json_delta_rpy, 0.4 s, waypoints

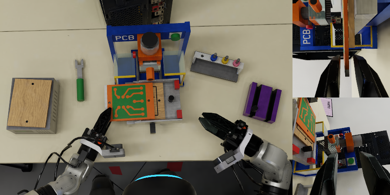R 242 -122 182, 51 86 2, 10 -8 99, 29. L 281 111 74, 90 -43 -1, -1 0 -100, 17. Camera 70 13 938, 28 0 -96, 0 -100 0

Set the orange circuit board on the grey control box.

{"right": {"position": {"x": 0.5, "y": 0.0, "z": 0.3}, "rotation": {"roll": 0.1, "pitch": 0.0, "yaw": -0.1}, "grip": 0.37}, "left": {"position": {"x": 0.0, "y": -0.2, "z": 1.7}, "rotation": {"roll": 0.1, "pitch": -0.7, "yaw": 0.0}, "grip": 0.00}}
